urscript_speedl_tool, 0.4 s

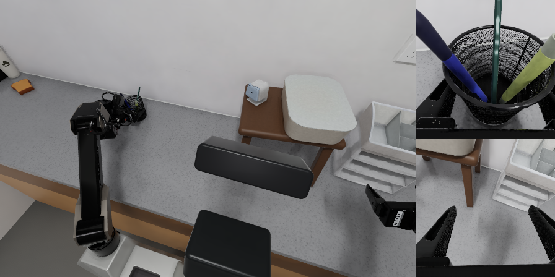R 414 418 187, 13 43 89, 99 -16 -7, 99. L -358 675 732, 41 24 88, 90 1 -43, 87. Camera 733, 0 78 62, 100 0 0

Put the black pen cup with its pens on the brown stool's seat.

speedl(in_tool([0.000, 0.000, 0.000, 0.00, 0.00, 0.00]), a=5) # right
rq_move(1) # right
speedl(in_tool([0.047, -0.001, -0.011, 0.00, 0.00, 0.00]), a=5) # left
rq_move(50) # left
